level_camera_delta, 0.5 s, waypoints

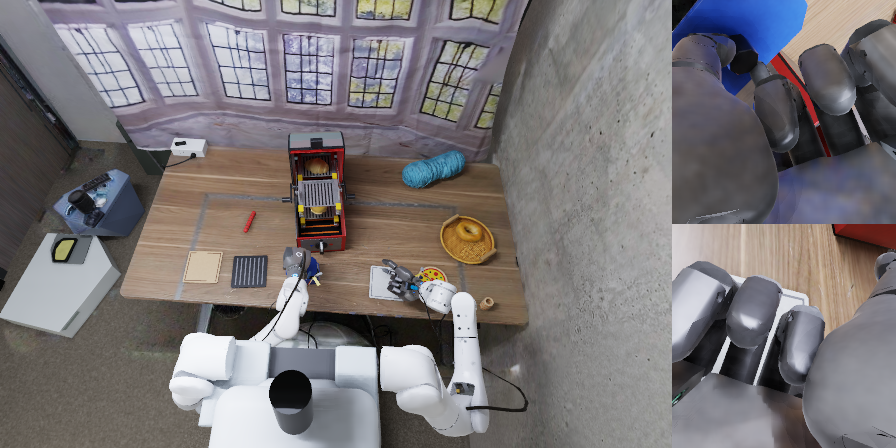R 198 1253 578, -83 16 53, -15 -99 7, 54, tips -50 -133 238, -48 -199 239, -15 -137 142, 7 -135 145, 23 -142 130. L -95 1268 587, -15 97 19, -16 -22 96, 15, tips -34 152 228, -35 179 230, -12 139 145, 10 140 147, 28 145 133. Camera 1350, 2 86 52, 100 -2 0

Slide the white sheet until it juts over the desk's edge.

R497523495497501501503t500500500i500500500 L508506497500500500485t500500500i500500500
